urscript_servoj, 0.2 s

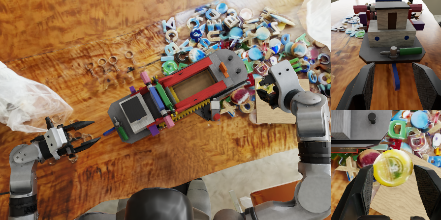R joints -121 -83 108 23 80 50 41, 357 -259 115, 53 26 -81, 48 -88 3, 44. L joints 15 66 35 -15 -59 16 -70, 226 187 106, 44 -87 -21, -89 -45 -2, 40. Camera 117 -2 846, 23 1 -97, 4 -100 0
servoj([-2.1131, -1.4561, 1.8764, 0.3943, 1.3937, 0.8718, 0.7168]) # right
rq_move(119) # right
servoj([0.2591, 1.1585, 0.6061, -0.2570, -1.0233, 0.2714, -1.2184]) # left
rq_move(130) # left

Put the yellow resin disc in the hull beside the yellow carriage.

servoj([-2.1733, -1.4404, 1.8527, 0.3494, 1.4347, 0.9728, 0.6521]) # right
rq_move(255) # right
